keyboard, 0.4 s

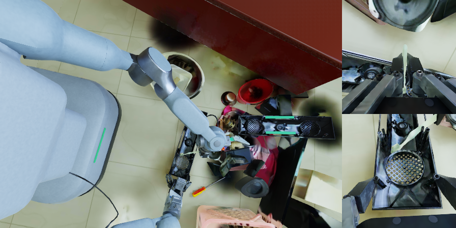R 49 951 -118, 21 71 67, 95 1 -31, 86. L 156 951 -25, -2 98 -20, 9 -20 -98, 6. Camera 1002, 0 98 19, 100 0 0

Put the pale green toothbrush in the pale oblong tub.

R> x16 L> a5 r77 w2 k5 e1 l10 x6
